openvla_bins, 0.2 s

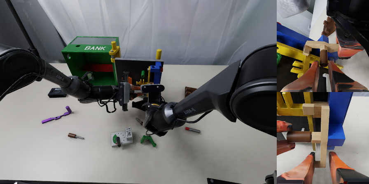R 60 36 566, 4 -23 97, 100 4 -3, 24. L 9 -4 552, 90 -5 43, -4 98 18, 13. Camera 481, 0 -72 -70

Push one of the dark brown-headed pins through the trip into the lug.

128 129 124 128 128 129 61 128 128 128 128 128 128 0
